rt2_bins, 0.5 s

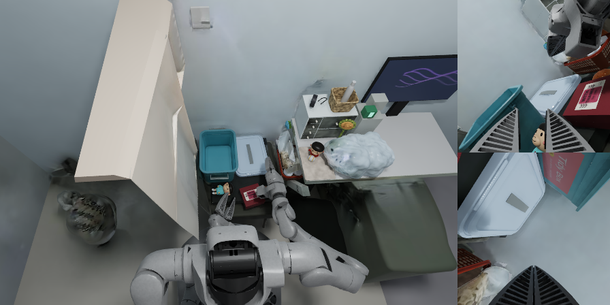R 552 -224 138, 97 4 -25, 18 59 79, 0. L 357 -14 124, 93 -36 -11, -33 -66 -67, 36. Camera -128 21 1352, 52 -3 -86, -5 -100 1

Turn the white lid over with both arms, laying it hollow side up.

0 139 137 100 167 185 111 255 128 128 128 128 128 128 177
